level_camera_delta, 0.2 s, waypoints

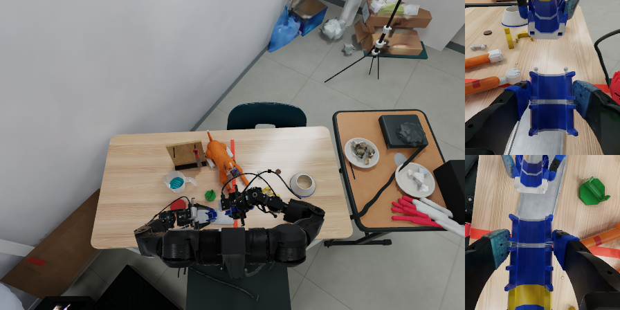R -32 1132 320, -52 86 0, -18 -11 98, 38. L -100 1173 308, 98 16 14, 13 6 -99, 38. Camera 1276, -1 89 46, 100 1 0

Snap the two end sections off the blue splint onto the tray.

R505499505510490508462 L484511505499504518462
